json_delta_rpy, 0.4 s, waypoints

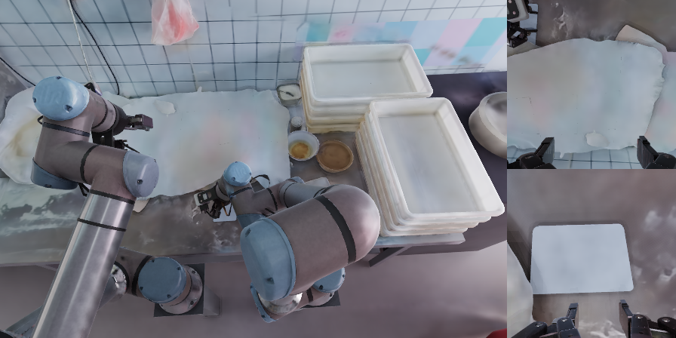R 282 110 41, 8 36 -93, -98 21 0, 46. L 370 293 420, 49 2 -87, -2 100 1, 88. Camera -143 -32 1041, 50 -1 -86, -5 -100 -1

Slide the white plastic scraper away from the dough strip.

{"right": {"position": {"x": 8.9, "y": 3.4, "z": -12.1}, "rotation": {"roll": 0.1, "pitch": -0.1, "yaw": 0.0}}}
